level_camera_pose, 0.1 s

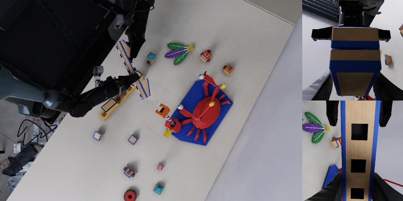R -65 752 246, 83 22 51, 34 -93 -14, 31. L -72 738 328, -22 8 -97, -34 93 15, 52. Camera 964, 0 98 21, 100 0 0
R484688312583522551534407486031 L482685332478508403466593515052

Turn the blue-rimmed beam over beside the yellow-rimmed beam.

R484688312583522551534407486000 L482685329480508402466593514051
